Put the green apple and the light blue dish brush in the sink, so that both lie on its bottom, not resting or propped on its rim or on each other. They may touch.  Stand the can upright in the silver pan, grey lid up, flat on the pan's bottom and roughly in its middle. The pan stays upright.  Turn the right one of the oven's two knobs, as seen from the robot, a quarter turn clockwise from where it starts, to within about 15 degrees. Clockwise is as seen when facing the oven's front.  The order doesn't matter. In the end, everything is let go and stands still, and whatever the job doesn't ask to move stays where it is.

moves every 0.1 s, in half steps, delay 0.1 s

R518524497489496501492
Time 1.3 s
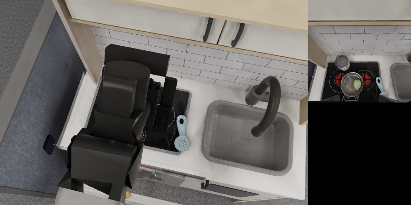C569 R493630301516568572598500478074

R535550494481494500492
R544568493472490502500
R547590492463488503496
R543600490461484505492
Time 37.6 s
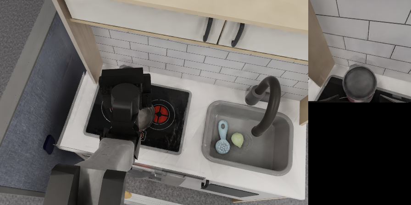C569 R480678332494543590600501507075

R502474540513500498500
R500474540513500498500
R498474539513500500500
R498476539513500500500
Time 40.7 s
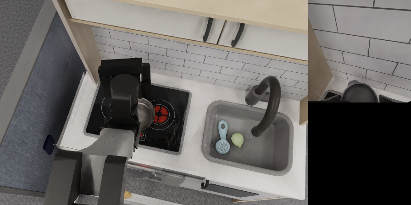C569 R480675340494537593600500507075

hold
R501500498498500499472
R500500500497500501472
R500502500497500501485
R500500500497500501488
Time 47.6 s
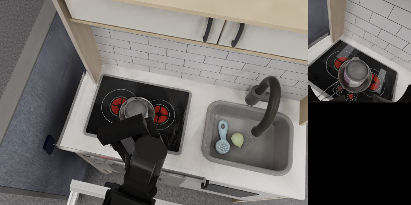C569 R491666296489552584593475528048

R508488435476464457500
R510490436476464457489
R510490436476464457500
R510494436476464455488
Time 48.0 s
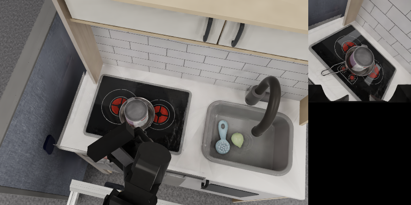C569 R493665287487564576580462546034

R511496437476466455500
R513500437477468453489
R517504438478470451500
R517508440478470449488
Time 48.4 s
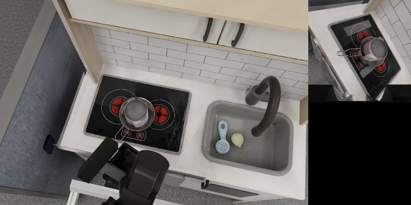C569 R493667278487574566562454564020

R513516439478468451500
R508530433473468452483
R507540431471468451493
R508544440473470454500
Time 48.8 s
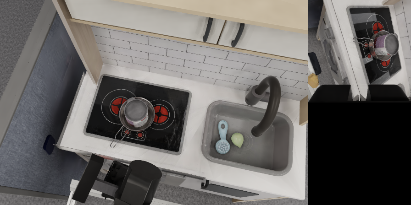C569 R494668273493579560543448574002

R513542452476474457500
R520546475483484467500
R523544493490490478500
R526534510497496484500
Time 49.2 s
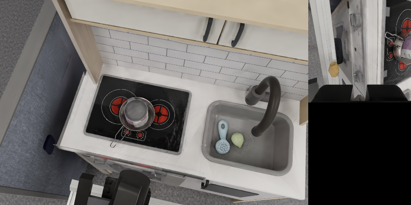C569 R494676265499587549523452585000

R526520525504498487500
R526510529509500486500
R527506527510502487500
R525502527510502488500
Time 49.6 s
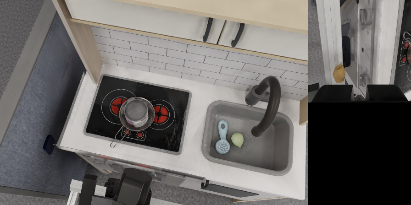C569 R495683265499589545519456588000

R524504524509502490500
R523504522507502490500
R521506519507502490500
R517502518507502492500
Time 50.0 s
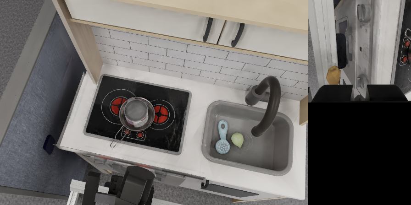C569 R496686267500589546519455587000

R516496516507502492500
R515492513507502492500
R516492509507502492500
R515494507504502493500
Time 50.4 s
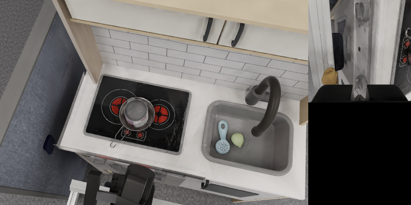C569 R497687268501588547518454587000

R511494504502502492500
R507494504
R504496501
hold
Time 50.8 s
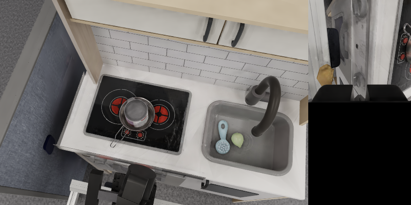C569 R499686269504588548518452586000

hold
hold
hold
R505516512497500503500
R508530521
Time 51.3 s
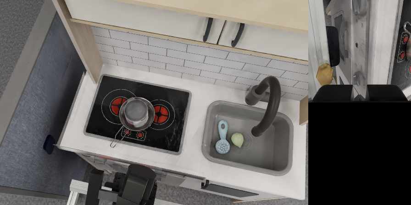C569 R499686269505588548518452586000

R509534524495500503500
R511524533
R513512538504500499500
R514508536
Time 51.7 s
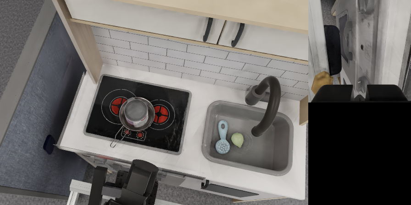C569 R499693270503590543519458589000

R513504533507500498500
R515498538509500499500
R514496536509498499500
R511496531507498498500
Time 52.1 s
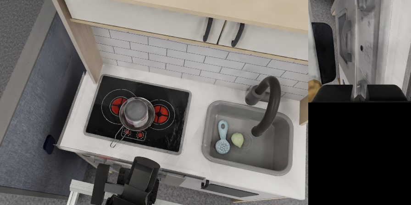C569 R500695271503591542519458589000

R512494529509500499500
R511494526509500499500
R509494524507500498500
R507496519
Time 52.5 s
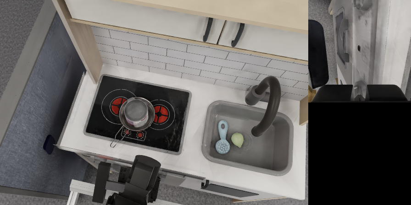C569 R501696273504590544518456588000

R505498516
R504500514
R505500512504500501500
R505500512
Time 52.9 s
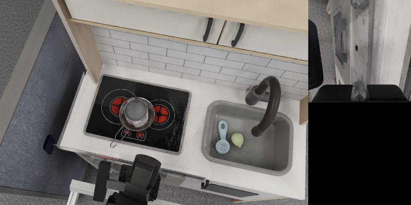C569 R501696274504589545518455587000

R505502512
R501504509
R502506507504500501500
R502504507
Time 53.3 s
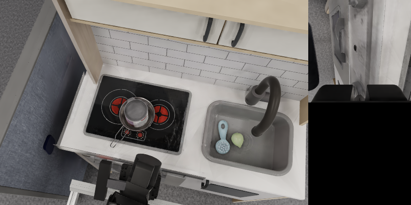C569 R502696275504589546518454587000

R501504504
R501504504
R501502504
R501502504
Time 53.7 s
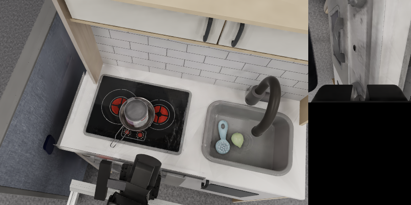C569 R502696275505588547518453587000

R501502504
R501502504
R501500504
R501500504
R501500504
R506502502
R511502499
